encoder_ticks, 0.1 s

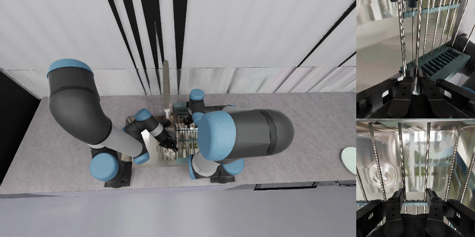R joints -178 -92 144 -133 -90 4, 285 -152 35, -15 0 -99, -2 -100 0, 38. L joints -248 -78 156 -195 -127 -65, 116 -29 82, -42 -57 -71, -5 -76 64, 5. Camera -162 -25 944, 49 -3 -87, -4 -100 2
27,1005,3682,534,1029,2090,38,-773,1157,3824,-175,603,1306,5

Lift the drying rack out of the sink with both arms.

-13,1052,3632,546,1026,2046,0,-700,1194,3756,-126,557,1373,0
